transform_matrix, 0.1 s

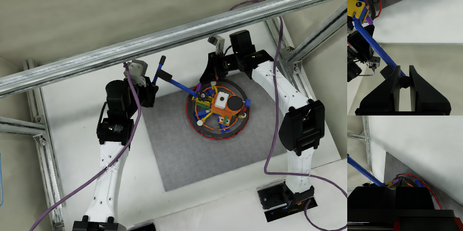R 503 -127 86, 27 76 -59, 30 -65 -70, 0. L 486 67 196, 62 -63 -48, 56 77 -30, 16. Camera 233 70 956, 18 -5 -98, -28 -96 0
right matrix: 0.915 0.299 0.272 0.503 -0.011 -0.653 0.757 -0.127 0.404 -0.696 -0.594 0.086; gripper: 0.000
left matrix: -0.553 0.561 0.615 0.486 0.085 0.773 -0.628 0.067 -0.829 -0.295 -0.476 0.196; gripper: 0.016

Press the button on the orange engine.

right matrix: 0.914 0.296 0.277 0.501 -0.017 -0.654 0.756 -0.122 0.405 -0.696 -0.593 0.083
left matrix: -0.554 0.561 0.615 0.486 0.085 0.774 -0.628 0.067 -0.828 -0.296 -0.476 0.196; gripper: 0.000
